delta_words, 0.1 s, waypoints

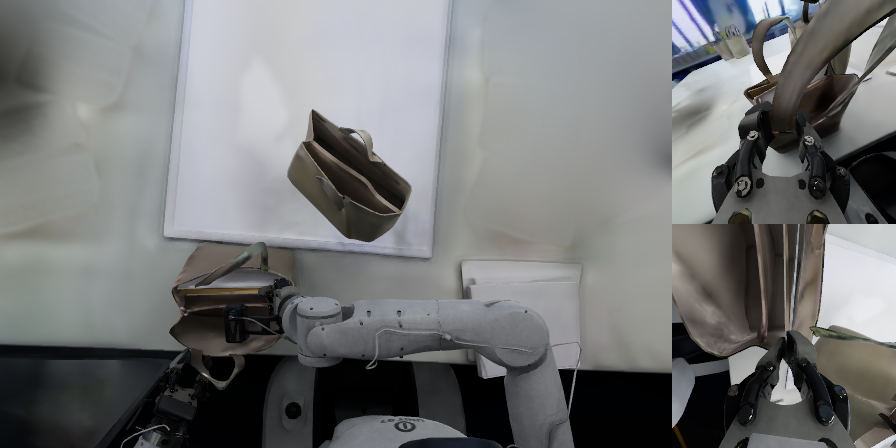R -82 1351 -57, -40 89 21, -6 -25 97, 1. L -224 1347 -179, 37 9 92, 89 24 -38, 30. Camera 1598, 4 100 6, 100 -4 0

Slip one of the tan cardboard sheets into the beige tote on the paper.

R right 1 near 1 tipaway 0 close 1 L right 1 tipaway 0 close 30
